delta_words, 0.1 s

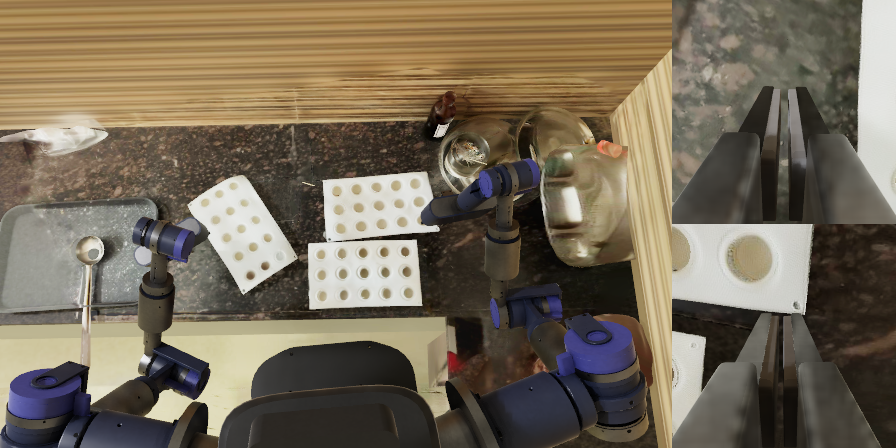R 258 1217 448, -12 99 10, 97 9 21, 2. L -387 1237 381, -1 98 18, 85 -8 52, 3. Camera 1323, -1 94 34, 100 1 0

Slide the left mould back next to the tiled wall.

R left 67 up 2 away 9 tipaway 2 ccw 3 tipleft 2 close 2 L right 25 down 9 away 2 tipaway 1 ccw 3 tipright 1 close 3
